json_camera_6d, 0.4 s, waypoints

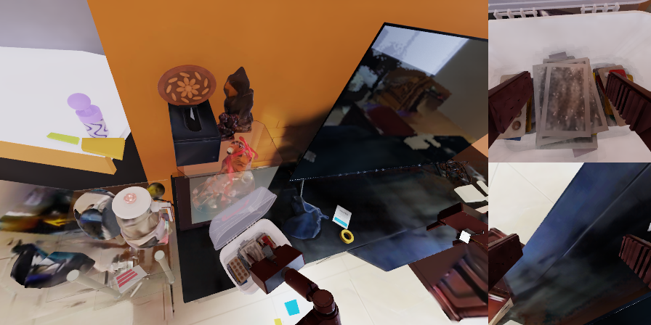R 792 290 796, -17 61 78, -82 -52 23, 91. L 52 335 747, -47 -1 88, 83 -32 45, 68. Camera 865, 18 -63 -76
{"right": {"position": [0.792, 0.290, 0.796], "rotation": [-0.545, 0.599, -0.587, -0.822, -0.520, 0.233], "gripper": 0.091}, "left": {"position": [0.052, 0.335, 0.747], "rotation": [-0.280, -0.947, -0.159, 0.834, -0.322, 0.447], "gripper": 0.068}}

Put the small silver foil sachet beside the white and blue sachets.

{"right": {"position": [0.792, 0.291, 0.795], "rotation": [-0.545, 0.598, -0.587, -0.822, -0.520, 0.233], "gripper": 0.092}, "left": {"position": [0.046, 0.350, 0.764], "rotation": [-0.266, -0.952, -0.151, 0.844, -0.306, 0.441], "gripper": 0.069}}
